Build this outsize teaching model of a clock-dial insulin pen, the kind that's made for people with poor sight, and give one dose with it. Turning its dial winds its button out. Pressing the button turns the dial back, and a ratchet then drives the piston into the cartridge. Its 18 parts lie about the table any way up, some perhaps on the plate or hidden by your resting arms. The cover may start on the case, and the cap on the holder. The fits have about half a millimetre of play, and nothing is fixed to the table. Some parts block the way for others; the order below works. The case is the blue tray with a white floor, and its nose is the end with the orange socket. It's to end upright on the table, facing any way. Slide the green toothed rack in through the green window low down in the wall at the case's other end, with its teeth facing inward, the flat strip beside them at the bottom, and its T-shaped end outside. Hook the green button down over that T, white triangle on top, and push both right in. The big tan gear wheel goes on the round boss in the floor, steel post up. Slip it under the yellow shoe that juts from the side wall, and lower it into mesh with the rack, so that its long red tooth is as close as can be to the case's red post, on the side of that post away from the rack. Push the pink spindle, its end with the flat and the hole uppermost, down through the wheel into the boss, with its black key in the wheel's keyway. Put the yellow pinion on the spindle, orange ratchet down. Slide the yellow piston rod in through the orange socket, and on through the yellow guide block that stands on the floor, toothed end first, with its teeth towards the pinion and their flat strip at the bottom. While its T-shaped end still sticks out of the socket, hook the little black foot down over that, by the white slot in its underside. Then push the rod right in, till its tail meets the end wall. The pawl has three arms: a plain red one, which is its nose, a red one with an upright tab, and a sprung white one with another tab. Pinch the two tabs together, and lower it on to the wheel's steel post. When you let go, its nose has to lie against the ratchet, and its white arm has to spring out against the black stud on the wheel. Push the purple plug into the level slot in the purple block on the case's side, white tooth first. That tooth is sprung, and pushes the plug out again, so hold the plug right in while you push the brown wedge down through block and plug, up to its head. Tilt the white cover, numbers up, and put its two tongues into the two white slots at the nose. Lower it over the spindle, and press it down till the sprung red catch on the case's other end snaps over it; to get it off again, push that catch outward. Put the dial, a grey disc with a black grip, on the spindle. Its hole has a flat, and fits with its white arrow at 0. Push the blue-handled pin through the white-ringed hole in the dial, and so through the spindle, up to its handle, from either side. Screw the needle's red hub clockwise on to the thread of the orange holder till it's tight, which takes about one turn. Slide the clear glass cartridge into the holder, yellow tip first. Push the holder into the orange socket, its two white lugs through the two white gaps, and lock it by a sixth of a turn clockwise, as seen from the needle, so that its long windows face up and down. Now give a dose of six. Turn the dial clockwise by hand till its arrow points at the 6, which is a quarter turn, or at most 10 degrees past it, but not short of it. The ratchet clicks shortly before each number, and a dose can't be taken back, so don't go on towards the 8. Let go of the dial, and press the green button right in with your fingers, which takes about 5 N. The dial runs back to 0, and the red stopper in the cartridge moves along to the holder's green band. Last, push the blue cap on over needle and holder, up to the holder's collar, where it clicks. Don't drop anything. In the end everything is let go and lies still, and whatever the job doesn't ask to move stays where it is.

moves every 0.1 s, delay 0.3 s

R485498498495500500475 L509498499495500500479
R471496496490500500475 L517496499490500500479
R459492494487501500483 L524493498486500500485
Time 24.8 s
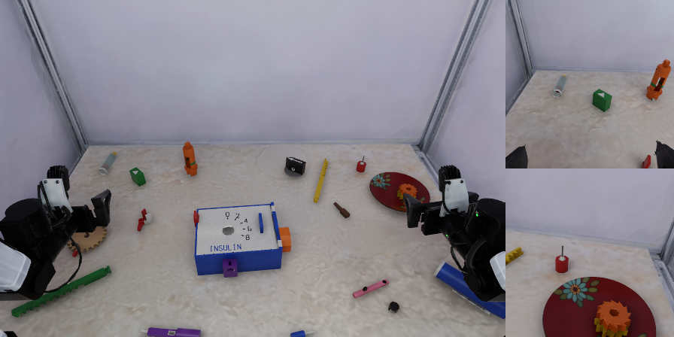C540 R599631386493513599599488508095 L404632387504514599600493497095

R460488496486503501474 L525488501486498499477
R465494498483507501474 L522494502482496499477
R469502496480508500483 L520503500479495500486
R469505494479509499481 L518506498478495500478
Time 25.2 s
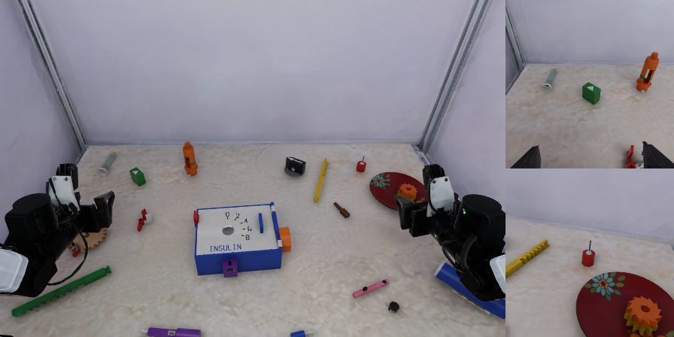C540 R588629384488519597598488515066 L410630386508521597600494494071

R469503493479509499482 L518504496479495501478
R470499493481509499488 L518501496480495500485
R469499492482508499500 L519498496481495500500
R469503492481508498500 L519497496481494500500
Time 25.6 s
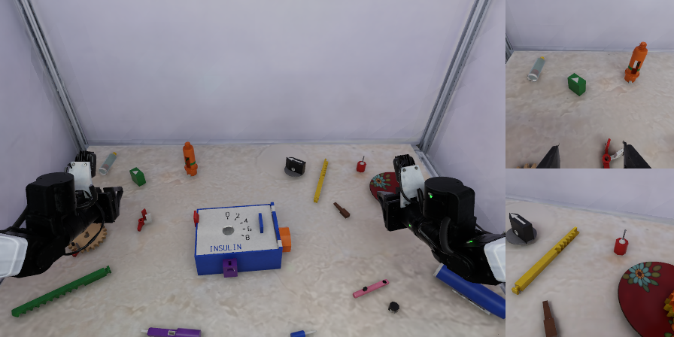C540 R573628383487535593598490517034 L419629386507537593600493495039

R469507491481508498500 L519499495482494501500
R467506491481508498500 L520503495481495501500
R467503490482508498500 L519505494480495501500
R467502490483507498500 L518503494481495501500
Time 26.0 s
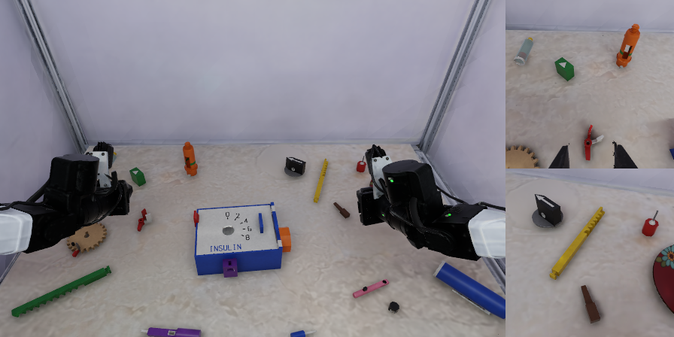C540 R560626381489550586598493517028 L427627386506552585600493497031

R467502489483507498500 L520502494481495501500
R467504489483507498500 L520503493481495501500
R467504489483506498500 L520503493482495501500
R466505488483506498500 L520504493482496502500
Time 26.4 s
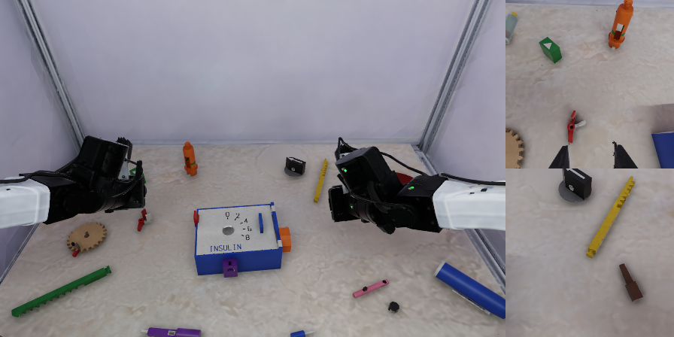C540 R546627379490564576599496516028 L435628385505566575600494499031

R465506487482505498500 L520504492482496502500
R464506486482504498500 L521504492482496501500
R463509485481504498500 L522506491481497501500
R464511483481503498500 L523507489481497500500
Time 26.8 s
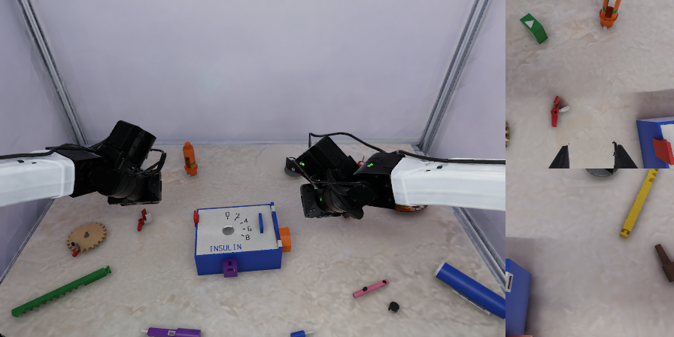C540 R533628377493575566599497514028 L442629385503578562600495502031

R465511483481503498500 L523507489481497500500
R466512482481503498500 L523508488481498500500
R469510482483503498500 L521508488482498500500
R473509482484503498500 L518508488483498500500
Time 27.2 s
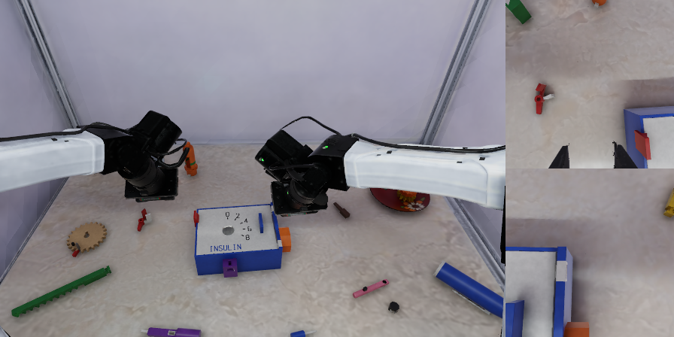C540 R519631376494584553599499512028 L450631384501587549600497505031

R480508482486502497500 L515507488485498501500
R489504485489502497500 L510503489488498501500
R499502488492502497500 L511502490489498500500
R505500490495501497500 L511502490490499500500
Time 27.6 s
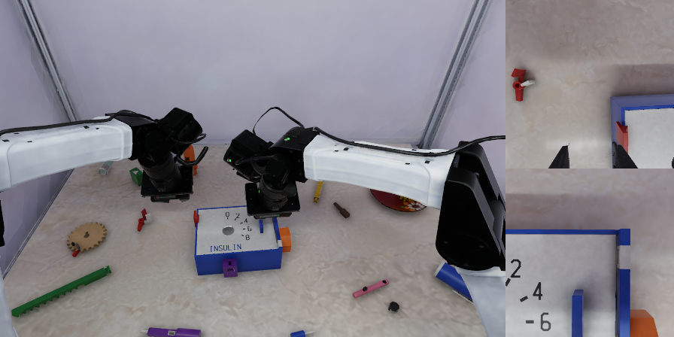C540 R506634374494591541599502511028 L456634383500593536600498506031

R505498492497501497500 L512502492490499500500
R503497495 L511503492491499500500
R502496496 L510503492491499501500
R501497497 L509502492491499501500
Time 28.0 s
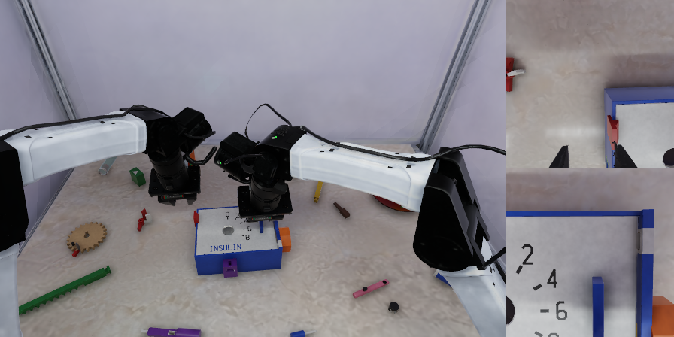C540 R504636372495594535599501510028 L460635382499596528600498507031

R500499497 L510501492492499500500
R501502498 L508501492492499500500
L505500492494499501500
L503498493496499501500
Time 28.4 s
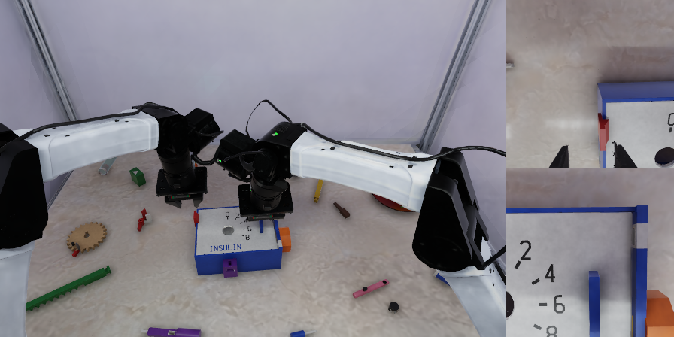C540 R505635371496594534600500509028 L463637382499598521600499508031

L502497494497499501500
R499499502 L501497494
L501497495
L501497496
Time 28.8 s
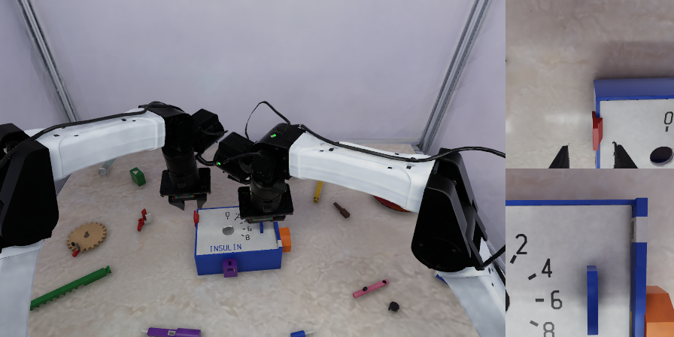C540 R505635370497594533600499510028 L464638381499598518600500508031

L501499498
L500500499
hold
hold
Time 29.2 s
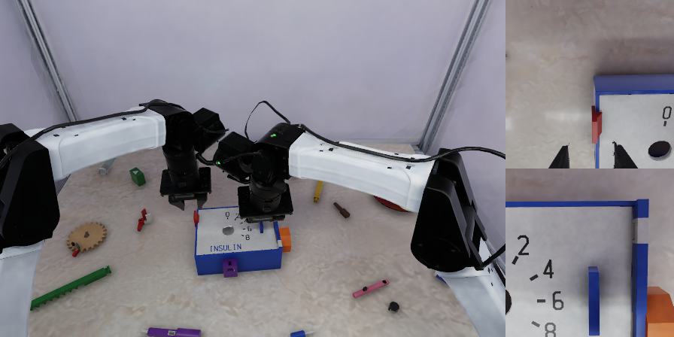C540 R505635370497594533600500509028 L464637380498599516600500509031

hold
hold
R502509508 L498506502
R503517514501501501500 L497511502
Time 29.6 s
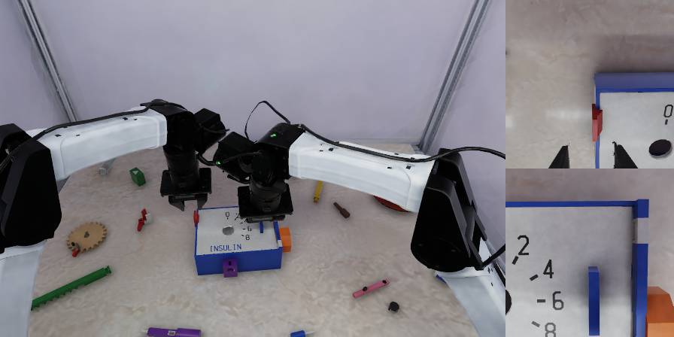C540 R505635370497594533600500509028 L464637380498599515600501509031

R503520516 L496514502
R505525515 L496517501
R505526512 L496516501
R504523508 L497513502
R503520505 L497513502
R503517503 L497513502
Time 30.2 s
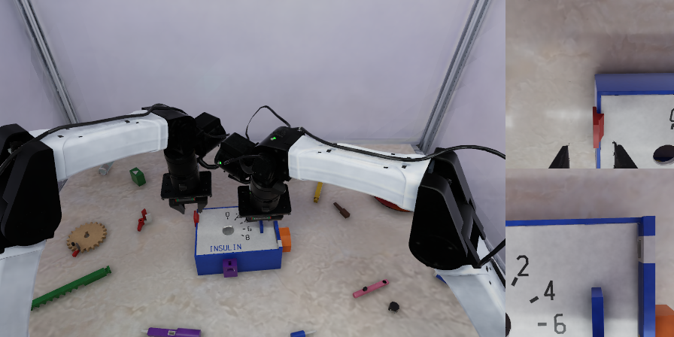C540 R504638374496594535600502508028 L464640380498599515600501509031

R505514502 L497511502
R506513501 L497508501
R507512501498499498500 L497506501
R506510501498499498500 L496506500
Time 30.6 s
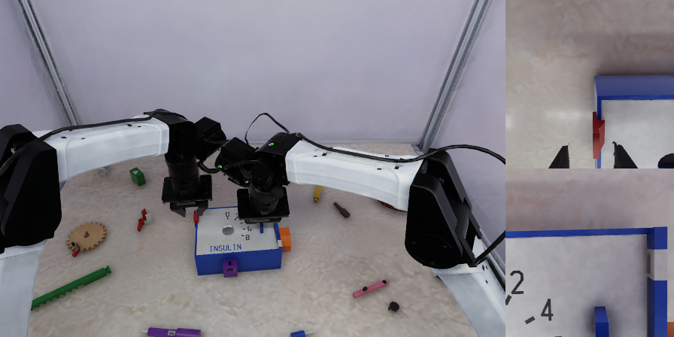C540 R504642375495593536600502508028 L464642380498599515600501509031

R506510500498499498500 L496506500
R507510500498499497500 L496506500
R506509499498499498494 L496505500
R504506499498499498494 L497502501
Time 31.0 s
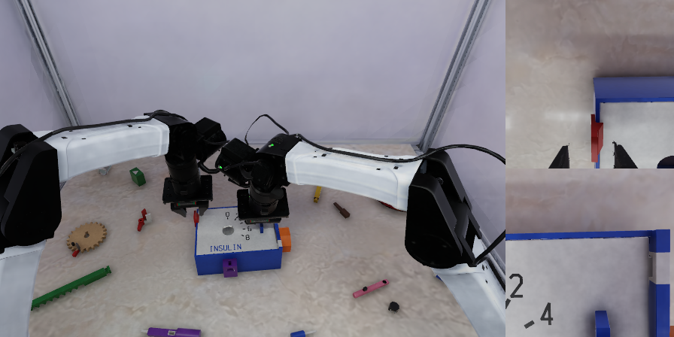C540 R504642376495593536600502508028 L465642380498599516600500509031

R501503499499500499488 L498499502
R499500499500500500488 L499497502
R499499499500500501490 L500496501
R500498499500500500493 L500497501
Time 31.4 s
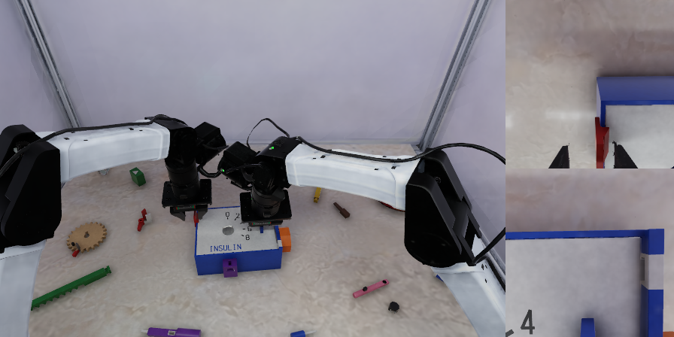C540 R505645376497594534600500509021 L464645380498599515600501509031

R502498499500500499494 L500497500
R503498499500500498495 L500497500
R503498499500500498495 L500497500
R502498500501500499495 L500497500
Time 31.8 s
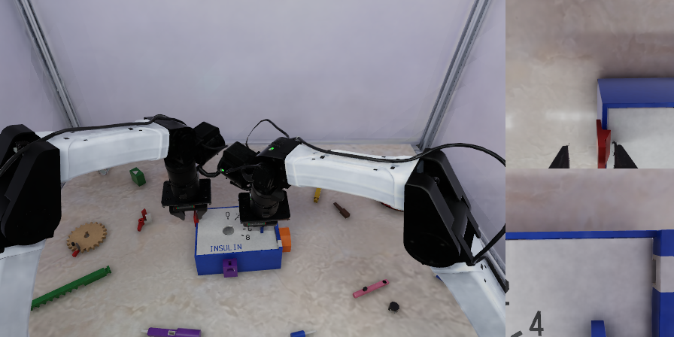C540 R504645376495594534600502509007 L464645380498599515600501509031

R502498500501500499504 L498497500
R502498501 L496497500
R502498501 L494497500
R502498501 L492497499
R502498501 L492497499
R502498501 L490498498
R502498501 L491499498
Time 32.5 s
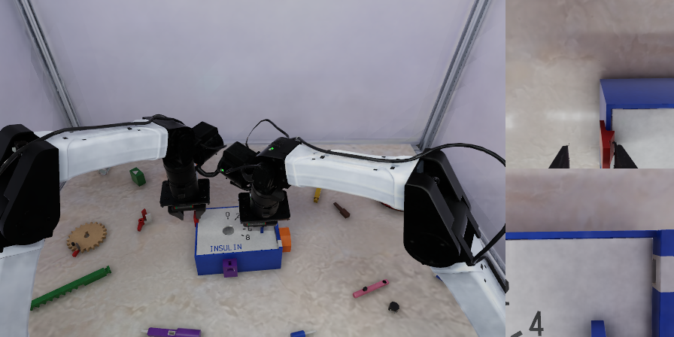C540 R504645376495594534600502509007 L463645380498599515600501509031

R502498500 L492499498
R502498500 L492499498
R502498500 L492500498499499503500
R502498500 L492500498499499503500
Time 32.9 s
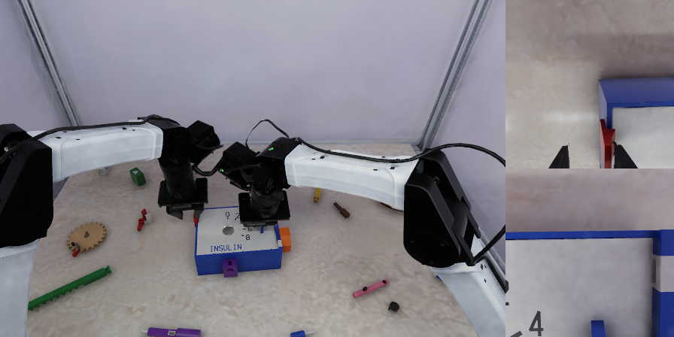C540 R504645376495594534600502509007 L462644380501599516600498508031

R502498500 L492499498499499503500
R502498500 L492499499
R502498500 L493499499
R502498500 L493499499
R502499500 L494499499
R502498500 L494499499
L496500500
L497500500
L498500500
L498500500
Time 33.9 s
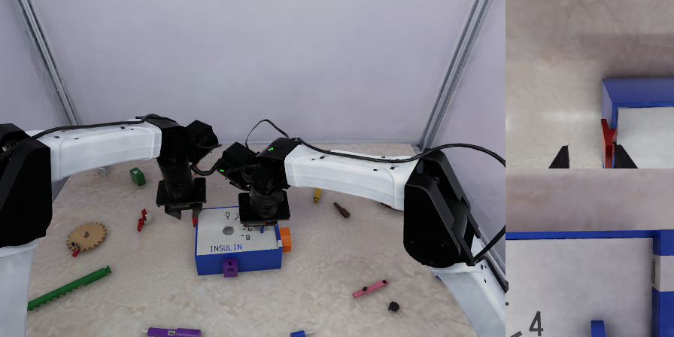C540 R504645376496594534600501509007 L461644380500599515600499509031

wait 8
R501499500500500501490
R501499500500500503494
R501499500500500505494
R500499501499500505494
R500499501498500506494
R500500501498500506494
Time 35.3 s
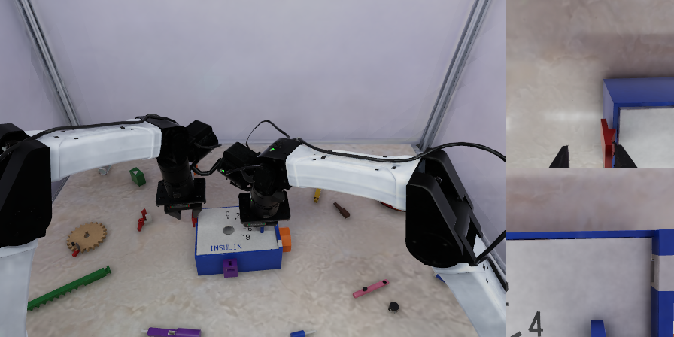C540 R504645376494593535600502509007 L461644380500599516600499509031

R500500501498500507494
R500500502498500507494
R500500502498500507494
R500500502498500507494
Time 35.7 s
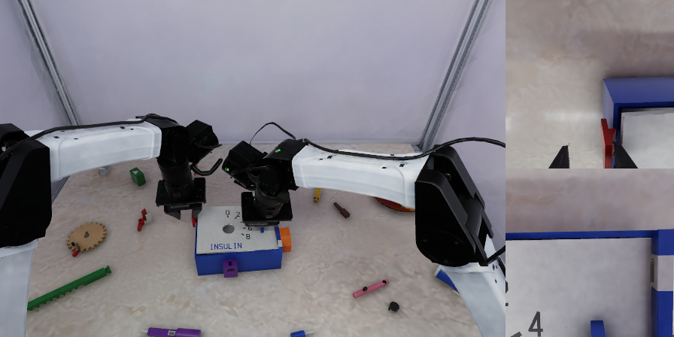C540 R505644376490593535599507509007 L461644380499599516600499508031

R500500502498500507494 L499500500
R499500502498500507494 L499499501
R499500502498500507494 L500495500
R498500502498500508494 L502490500
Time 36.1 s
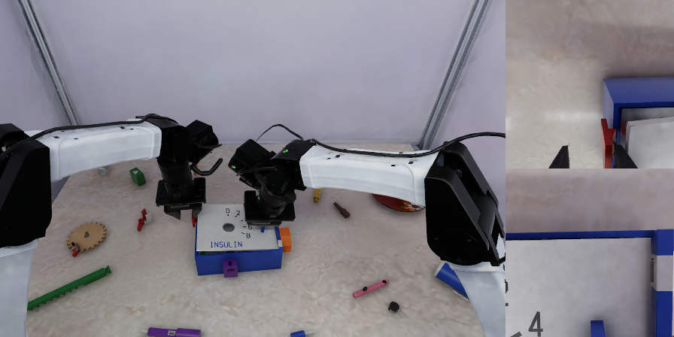C540 R505644376485592535599513509007 L461644380499599516600499508031

R496500502498500508494 L495484500
R493500502497500508494 L487479500
R490500501497500507494 L478477498
R488499500497500507494 L476474497499500496500
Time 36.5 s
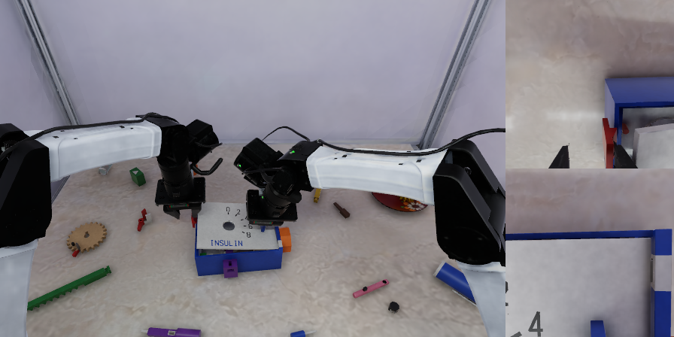C540 R505644376480592535598518510007 L461643380498599516600501508031

R483498499498500508494 L491476497500502491500
R483492499498500508494 L508485496500504489500
R483487499498500508494 L518495496499505489500
R483483499498500507494 L523501497499505489500
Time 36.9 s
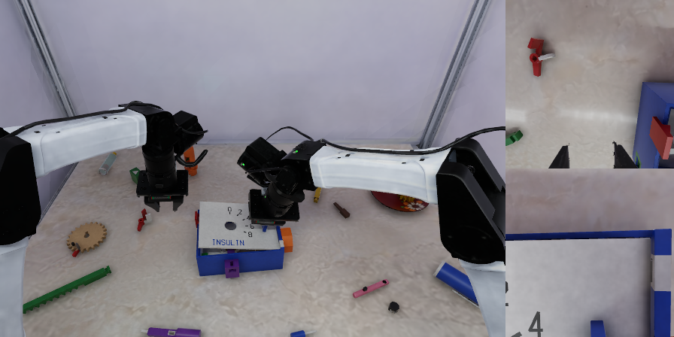C540 R506644376479592534598519509007 L449637380489598515599509513031

R482483499498500508494 L524502498499504488500
R481480501499500508494 L524502499500504488500
R476477503500499511494 L524502499500504488500
R473474504501499512494 L523502498499503488500
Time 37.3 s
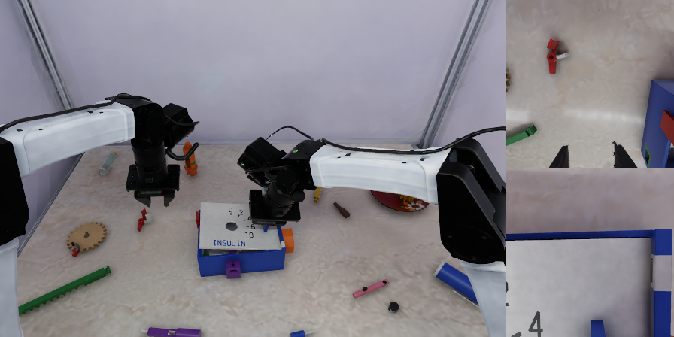C540 R507644375482593533598516509007 L446633380488598515599510512031

R472472505501499513494 L522501500500502489500
R470469506502500513494 L519499501500502490500
R469470507502500514494 L515499500500502492500
R469474507502500514494 L510499498500501495500
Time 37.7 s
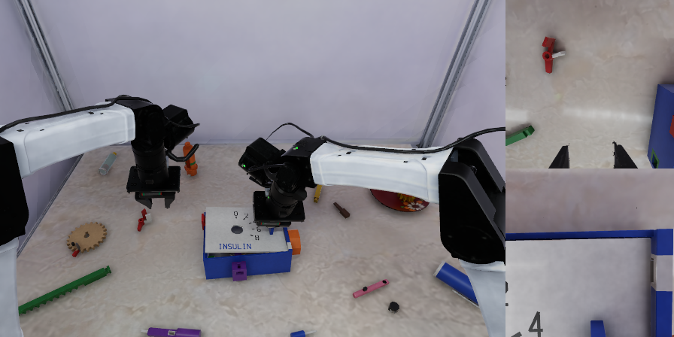C540 R510643373486594531599512509007 L447634379491598515599508511031

R469478507502500514494 L506500497
R469480507502499514494 L503500498
R468480508503499514494
R469482508503500514494
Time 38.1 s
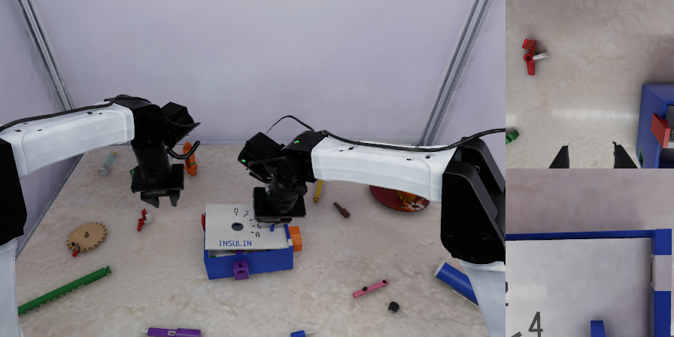C540 R510641373487594530599511509007 L451634380498599515600500510031

R472486508502500513494 L498501500
R477492507502500511494 L498501500
R480496506502500509494 L498501500
R484498506502500507494 L498501500
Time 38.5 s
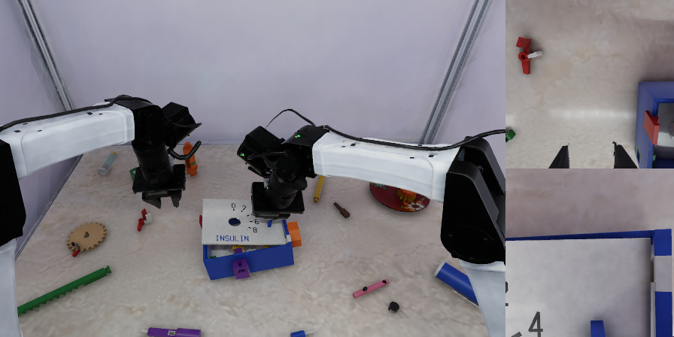C540 R508637374483594531599515508007 L452634379499599515600499509031

R488499505502499505494 L498501500
R491498504502499504494 L498500500
R494497502502499502494 L498501500
R497497501
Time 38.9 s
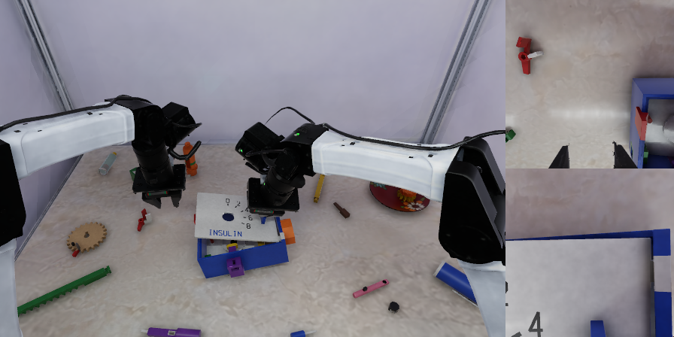C540 R505636375478592531598520507007 L452634379499599515600499509031

R499498500
hold
hold
hold
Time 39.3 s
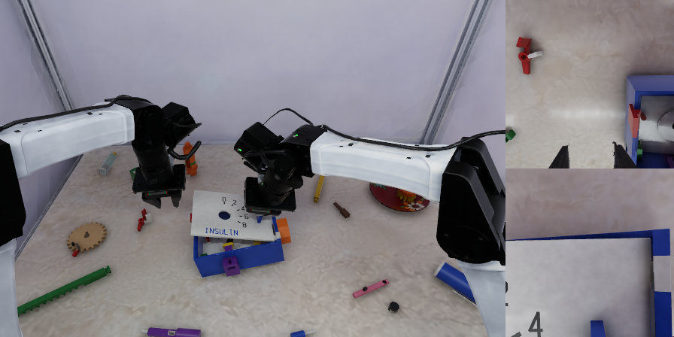C540 R503636376476592532597523508007 L452634379499599515600500509031

hold
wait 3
R502499500
R509505500499501497494
R516512497497501494494
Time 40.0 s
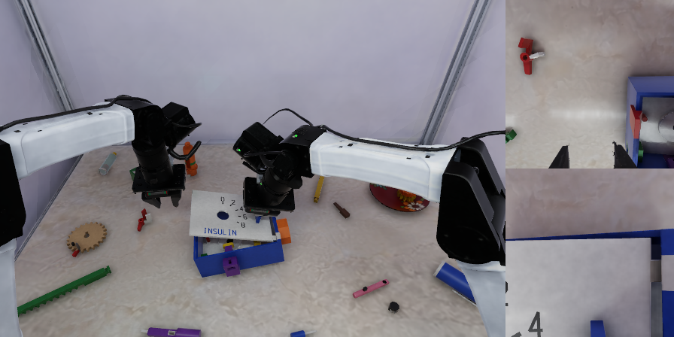C540 R501635376474591532597525509007 L451634379499599516600500509031

R516513496496501494494
R516512495496501494494
R514512495496501494494
R512509496497501495494
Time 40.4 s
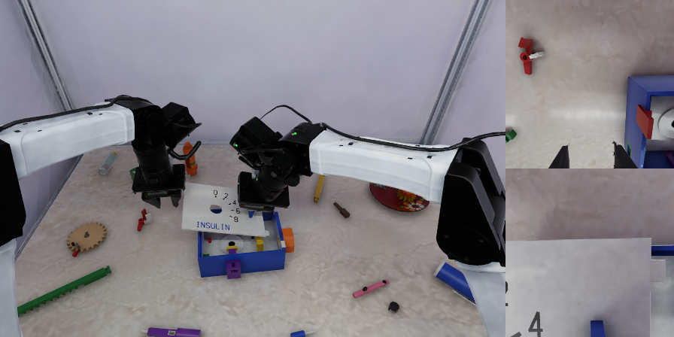C540 R498633377470589535595528510007 L451634379498599516600500509031

R507504499
R503502501
hold
hold
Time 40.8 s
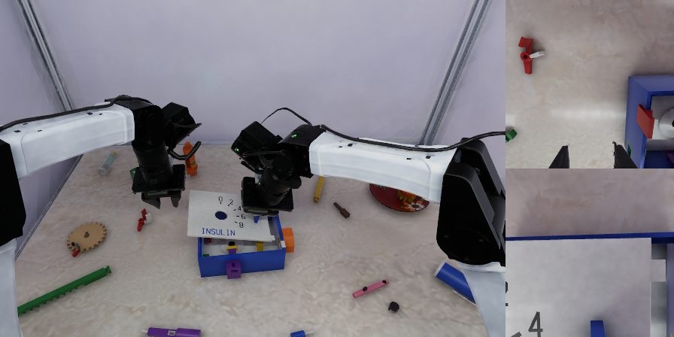C540 R501635375475591532597524509007 L451634379498599515600500509031

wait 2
R510490501 L495501497499495499500
R521480501501501499494 L490503494499490498500
R532470500501501498494 L486503491498486497500
R526469500 L489498494500488496500
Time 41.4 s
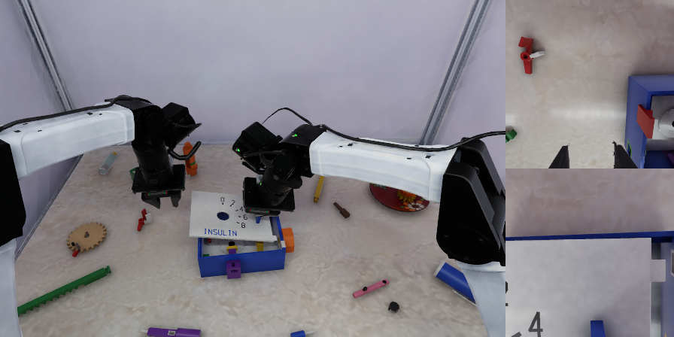C540 R502636375476592532597523509007 L451634379498599515600500509031

R530471499501500498494 L490493498503486494500
R534480497501500497494 L491493497503485494500
R543487496499500495494 L490496495502483493500
R535491496499501496494 L494495498502487494500
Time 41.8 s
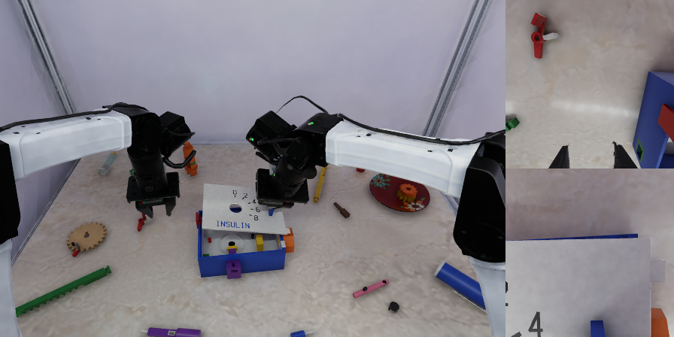C540 R510630376478592533597521507007 L447637375495599511598503519031

R534491499500501496494 L494496498503486494500
R535494498501500497494 L494497498503486493500
R543499497500500495494 L491498495502483493500
R533498498501500497494 L494496499502487493500
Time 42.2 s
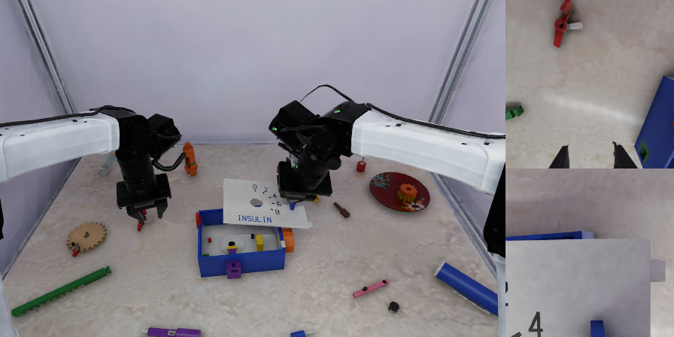C540 R521626376482593533598517505007 L443637373495599510595502533031

R532494502502500498494 L494496499503486493500
R532495501502500497494 L494497498503486494500
R539498500501500496494 L491499494502483494500
R530498501 L494497498502487494500
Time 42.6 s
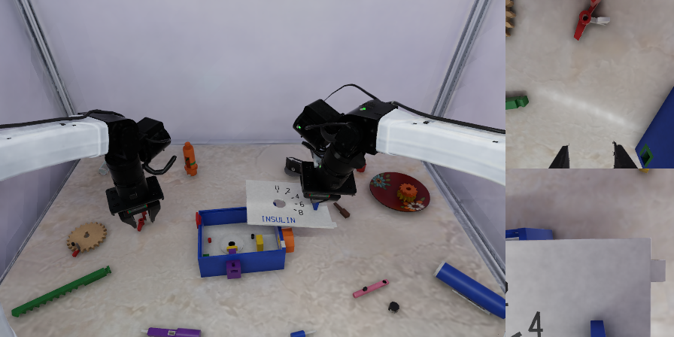C540 R534626375487594532599513503007 L439638370496600509589500545031

R532499502502500497494 L494497499502486494500
R533501501502499497494 L493498498502485493500
R540504500501499496494 L490500495502483493500
R530501502 L493498497502487494500
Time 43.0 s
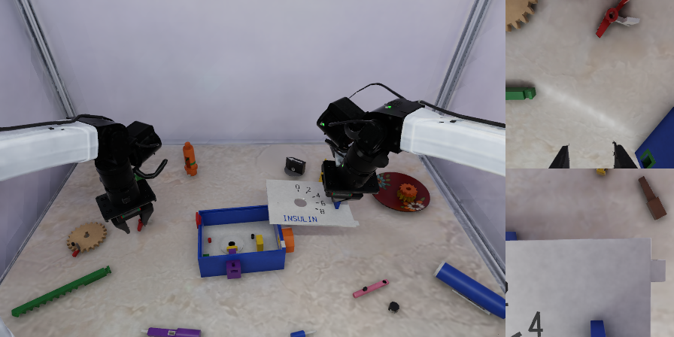C540 R545625376491594533600509501007 L435639368496600508582499557031

R526508504502499498494 L494497498502486494500
R523518504502499498494 L494498498502486494500
R528528502 L490501495501483494500
R521521504 L493499497501487495500
